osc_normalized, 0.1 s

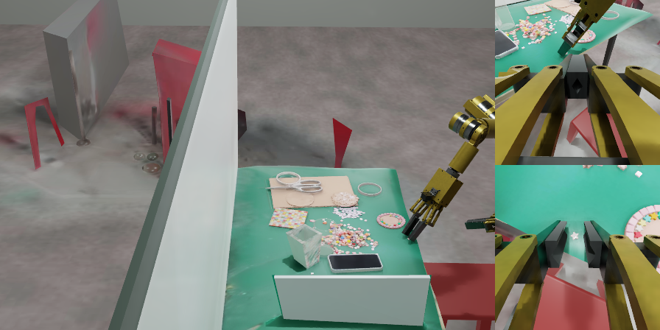R 597 -46 20, 51 23 -83, 40 -92 0, 20. L 444 44 116, 65 -59 -48, -67 -74 0, 0. Camera 1068 1618 1117, 3 -89 -46, -100 -3 0

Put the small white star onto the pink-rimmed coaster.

[-0.001, 0.004, -0.005, 0.000, 0.000, 0.000, 0.56, 0.000, 0.000, 0.000, 0.000, 0.000, 0.000, 1.00]
